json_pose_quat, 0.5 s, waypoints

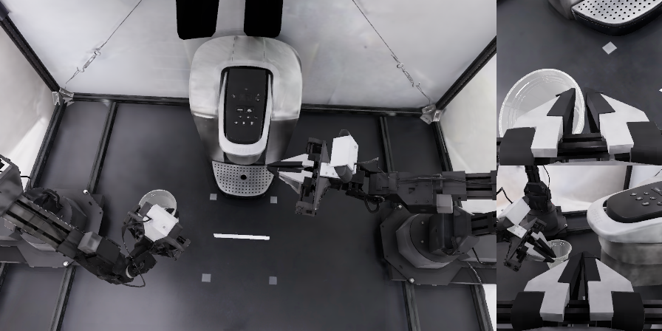R 78 -61 275, 18 98 -9, 98 -18 0, 0. L 28 170 90, 78 -27 -57, -48 -84 -27, 9. Camera -209 -9 878, 44 0 -90, 4 -100 2
{"right": {"position": [0.078, -0.061, 0.275], "rotation": [0.432, -0.569, -0.471, -0.518], "gripper": 0.000}, "left": {"position": [0.028, 0.170, 0.090], "rotation": [0.000, -0.839, 0.287, -0.463], "gripper": 0.009}}

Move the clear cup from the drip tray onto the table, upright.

{"right": {"position": [0.081, -0.054, 0.263], "rotation": [0.446, -0.548, -0.452, -0.544]}, "left": {"position": [0.029, 0.178, 0.072], "rotation": [0.015, -0.833, 0.297, -0.467], "gripper": 0.006}}
